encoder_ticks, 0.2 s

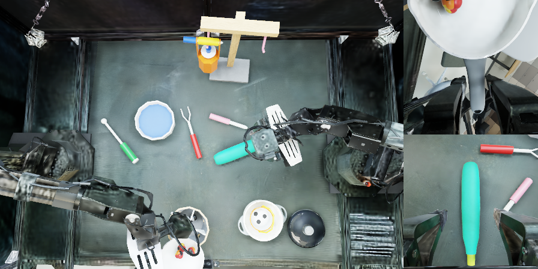R joints -23 -17 42 32 44 -63, 52 -141 133, -19 50 -85, 93 36 1, 59. L joints -16 2 19 -54 64 -21, -264 143 195, -76 0 -65, -57 -45 68, 24. Camera -3 -5 843, 11 3 -99, 1 -100 -3
1786,1855,2526,2415,2549,1333,59,1868,2069,2268,1434,2776,1809,24

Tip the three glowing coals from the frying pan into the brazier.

1786,1855,2526,2415,2549,1333,59,1947,2095,2323,1282,2846,1957,0
